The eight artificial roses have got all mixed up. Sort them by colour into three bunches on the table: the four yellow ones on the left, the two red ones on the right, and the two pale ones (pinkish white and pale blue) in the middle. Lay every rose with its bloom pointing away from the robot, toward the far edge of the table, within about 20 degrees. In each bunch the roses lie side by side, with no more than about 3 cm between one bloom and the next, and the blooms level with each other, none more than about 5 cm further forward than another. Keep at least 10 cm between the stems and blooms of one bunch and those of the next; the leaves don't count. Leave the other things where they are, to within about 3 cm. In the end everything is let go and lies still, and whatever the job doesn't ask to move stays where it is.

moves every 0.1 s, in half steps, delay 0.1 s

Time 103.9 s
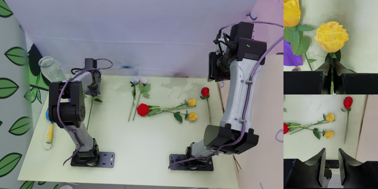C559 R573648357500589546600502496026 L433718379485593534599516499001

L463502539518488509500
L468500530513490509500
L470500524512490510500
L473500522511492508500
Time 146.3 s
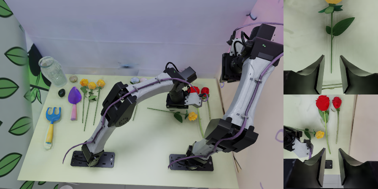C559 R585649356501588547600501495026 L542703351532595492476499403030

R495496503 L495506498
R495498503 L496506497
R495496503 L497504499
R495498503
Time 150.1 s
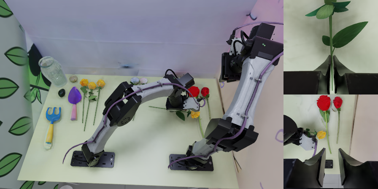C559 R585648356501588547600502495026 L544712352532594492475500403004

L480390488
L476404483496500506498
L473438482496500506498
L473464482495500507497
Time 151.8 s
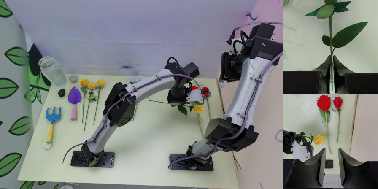C559 R585648356501588547600502495026 L542697351530595490475498403004

L498478501
L500478500
L500478500
L501478502
L501478502
L501478502
L501478502
L501478502
L501478502
L501478502
L481478503503492496498
L462478505503484496498
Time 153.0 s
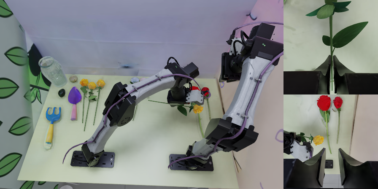C559 R585648356501588547600502495026 L542697351529595490475498403004

L412484513503460496498
L377494526503440496498
L350502540505420497498
L350500549509408495498
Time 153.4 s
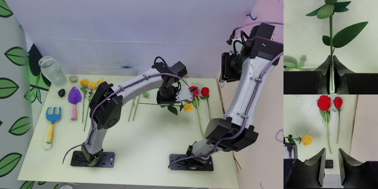C559 R585648356501588547600502495026 L525694349529595493491495401004

L352502548509402495498
L351506546509396495498
L346508546508390498498
L344510545508386498498
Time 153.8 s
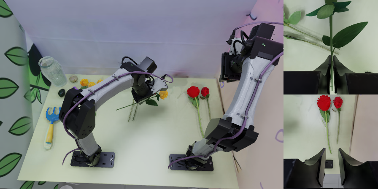C559 R585648356501588547600502495026 L498693354529595508537497407004

L338508543506382499498
L333510542507378501498
L346514537505386502498
L358520534505394502498
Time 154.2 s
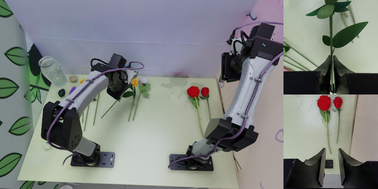C559 R585648356501588547600502495026 L471692358519595524583498444004

L391548528505414502498
L413572524505430502498
L446598521505454502498
L466610526508470503498
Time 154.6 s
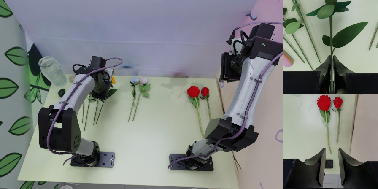C559 R585648356501588547600502495026 L454699359507596527598498481004

L478604531510480502498
L481598534510486502498
L480574535511488504498
L482556531511490504498
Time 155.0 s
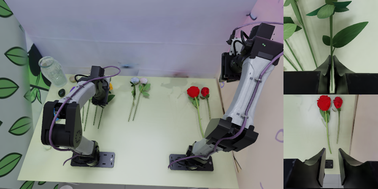C559 R585648356501588547600502495026 L451713359506596527599498488004

L482536527511490504498
L479526520506492504498
L479524513504492503498
L484524508502492504498
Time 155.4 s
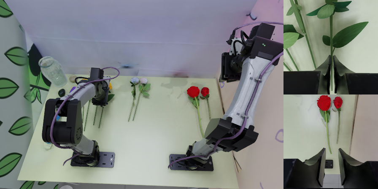C559 R585648356501588547600502495026 L450716362505595531599498490004

L487524506500494504498
L488524504500496504498
L490524503
L490524503
L490524503
L490524503
L490524503
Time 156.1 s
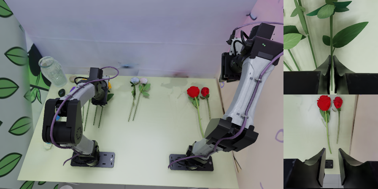C559 R585648356501588547600502495026 L449716362505594532600498490004

L489520501
L490512503
L493506504
L496502504
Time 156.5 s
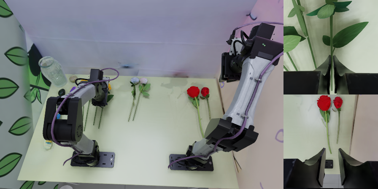C559 R585648356501588547600502495026 L449718362504595532600499491004

L496502502
L496504500
L496504500
L496504500
L496504500
L496502500
L496502497
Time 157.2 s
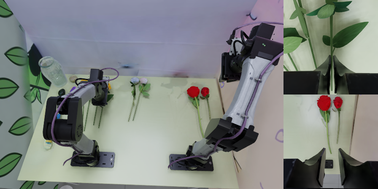C559 R585648356501588547600502495026 L448719363504595532600499491004

hold
hold
hold
L499500498500498500524
L499500498500498500524
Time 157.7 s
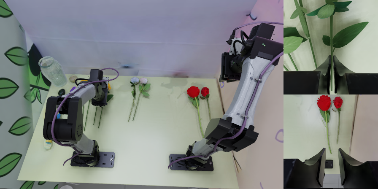C559 R585648356501588547600502495026 L448719363503595532600499491006

L500500500500498500518
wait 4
L500484500
L500468500
L497428499
L496386502
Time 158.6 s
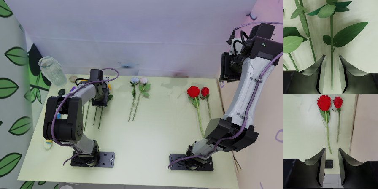C559 R585648356501588547600502495026 L448718362503595531600500492026

L475350495515496499500
L453338481521496498500
L443342462521496498500
L448348459518500500500
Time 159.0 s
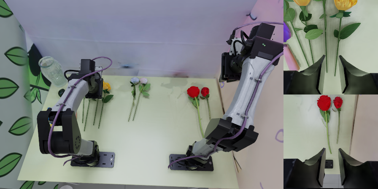C559 R585648356501588547600502495026 L442698365500591542600501498026

L477352467510506497500
L495352471503510496500
L509358473498512496500
L514368470493512495500
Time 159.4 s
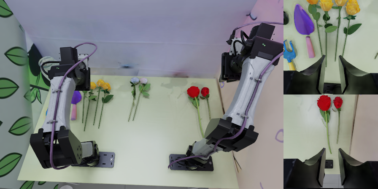C559 R585648356501588547600502495026 L435673364497586552600503501026

L515410468487510493500
L514440466486508494500
L516474465486508494500
L515488472488508495500
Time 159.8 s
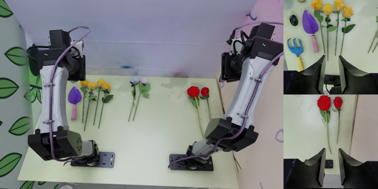C559 R585648356501588547600502495026 L435657363498586551600503500026

L514494479493508495500
L512492485496508496500
L512488489498508496500
L512488492500508496500
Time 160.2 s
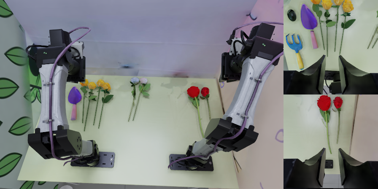C559 R585648356501588547600502495026 L435658361498588548600502500026

L511486495501508497500
L511486495501508497500
L511486495501508497500
L511486495501508497500
L511486495501508497500
L511486495501508497500
L511490495501508497500
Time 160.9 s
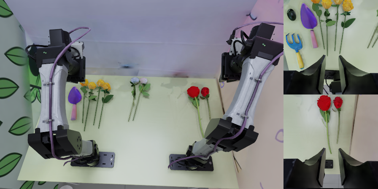C559 R585648356501588547600502495026 L435657361498588548600502499026

L509496495500506496500
L507500496
L505498497
hold
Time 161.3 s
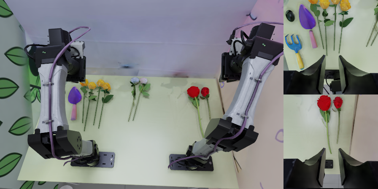C559 R585648356501588547600502495026 L436656360501588548600501497026

hold
hold
hold
hold
hold
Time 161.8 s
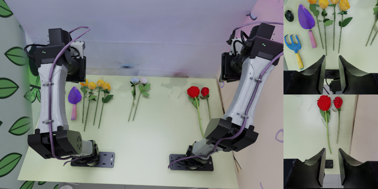C559 R585648356501588547600502495026 L437656360502588548600500496026

hold
hold
hold
hold
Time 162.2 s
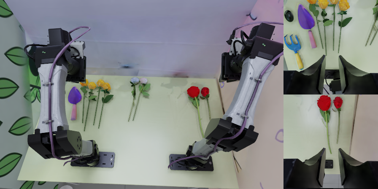C559 R585648356501588547600502495026 L437656360502588548600500496026

hold
hold
hold
hold
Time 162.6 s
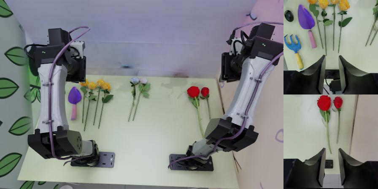C559 R585648356501588547600502495026 L437656360502588548600500496026

done
